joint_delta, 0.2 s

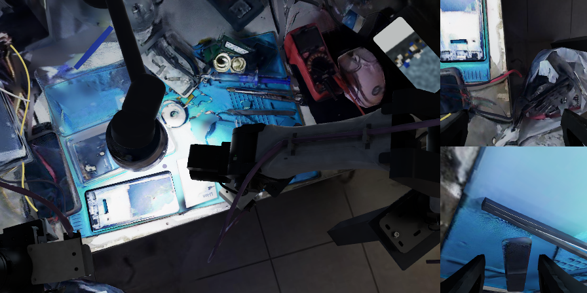R joints 47 113 68 -56 16 -54, 232 -127 17, 7 -33 -94, 98 22 0, 41. L joints -2 97 77 -74 13 111, 283 261 134, -9 -23 -97, -92 38 -1, 71. Camera 141 52 875, 19 -14 -97, -58 -82 0

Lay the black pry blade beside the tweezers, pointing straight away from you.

R496505497510502496489 L500500500500500500499
